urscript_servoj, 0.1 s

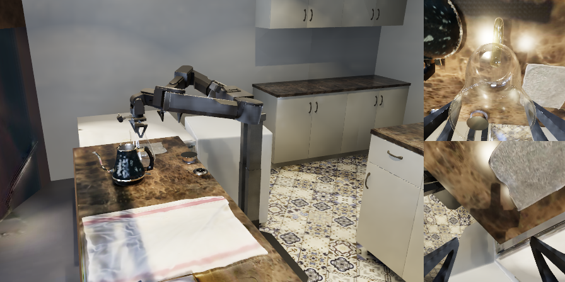R joints -116 71 115 -131 -95 -1 84, 390 -280 161, 1 -1 -100, 83 -56 1, 98. L joints 101 4 -99 69 120 76 -73, 610 -58 176, 2 2 -100, 11 -99 -2, 85. Torso joints 20. Base. Camera 855 1819 811, -30 -89 -34, -95 32 0
servoj([-2.0202, 1.2446, 2.0128, -2.2801, -1.6608, -0.0200, 1.4701]) # right
rq_move(5) # right
servoj([1.7679, 0.0622, -1.7274, 1.1978, 2.0911, 1.3313, -1.2655]) # left
rq_move(39) # left
set_torso([0.020])
set_base([0.000, 0.000, 0.0000])

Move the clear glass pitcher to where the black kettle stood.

servoj([-2.0202, 1.2479, 2.0140, -2.2816, -1.6620, -0.0200, 1.4696]) # right
rq_move(1) # right
servoj([1.7597, 0.0622, -1.7187, 1.1979, 2.0868, 1.3341, -1.2524]) # left
rq_move(144) # left
set_base([0.000, 0.000, 0.0002])
